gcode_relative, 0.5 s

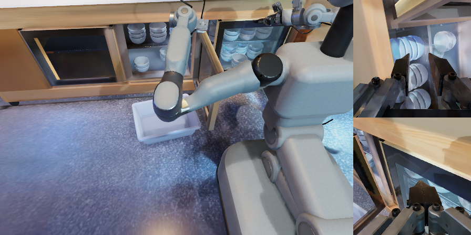R 574 6 625, 68 61 -41, 67 -74 0, 0. L 479 392 644, 81 -20 -56, -54 14 -83, 23. Camera -556 560 1198, 63 -6 -77, -10 -100 0

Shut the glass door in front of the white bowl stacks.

T2 G91 G1 X-20.2 Y-68.0 Z8.0 A2.1 B7.0 C-3.1 S24.1
